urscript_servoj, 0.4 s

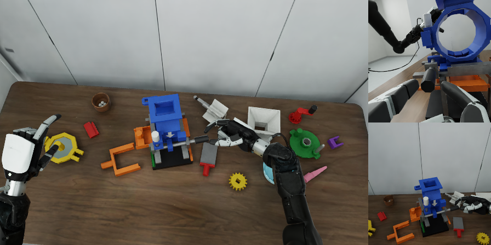R joints -36 -32 19 23 31 18 43, 483 -104 138, -39 92 1, 91 39 -15, 31, tips -4 131 181, -6 179 177, -16 123 108, -30 128 112, -51 130 118. L joints 3 38 15 -27 35 -5 -1, 405 319 247, 66 -47 -59, 54 -26 80, 92, tips 55 103 169, 52 219 160, 39 129 100, 54 131 101, 76 130 103. Camera 102 -56 1005, 44 4 -90, 8 -100 0
servoj([-0.6318, -0.5500, 0.3283, 0.4052, 0.5346, 0.3229, 0.7446]) # right
rq_move(174) # right
set_thumb([-0.004, 0.131, 0.181]) # right
set_index([-0.006, 0.179, 0.177]) # right
set_middle([-0.016, 0.123, 0.108]) # right
set_ring([-0.030, 0.128, 0.112]) # right
set_little([-0.051, 0.130, 0.118]) # right
servoj([0.0598, 0.6607, 0.2655, -0.4670, 0.6109, -0.0939, -0.0102]) # left
rq_move(15) # left
set_thumb([0.055, 0.103, 0.169]) # left
set_index([0.052, 0.219, 0.160]) # left
set_middle([0.039, 0.129, 0.100]) # left
set_ring([0.054, 0.131, 0.101]) # left
set_little([0.076, 0.130, 0.103]) # left

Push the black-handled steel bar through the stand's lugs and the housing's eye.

servoj([-0.6233, -0.5657, 0.4247, 0.3431, 0.6111, 0.3161, 0.6487]) # right
rq_move(156) # right
set_thumb([-0.004, 0.132, 0.181]) # right
rq_move(6) # left
set_thumb([0.055, 0.104, 0.169]) # left
set_index([0.052, 0.218, 0.160]) # left
